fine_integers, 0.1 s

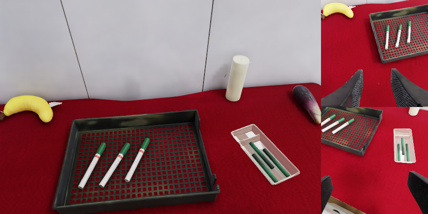R 112 -255 250, 66 39 -64, 44 -89 -9, 100. L 140 286 270, 72 -15 -68, -19 -98 1, 36. Camera -16 6 570, 73 -4 -69, -8 -100 -3
11241,-25464,24985,-25669,-5387,-11673,9980,14027,28563,27025,27897,-2594,12106,3647

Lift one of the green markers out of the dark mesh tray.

11242,-25464,24985,-25669,-5387,-11673,9980,18005,26571,28041,27916,-2937,11091,2629
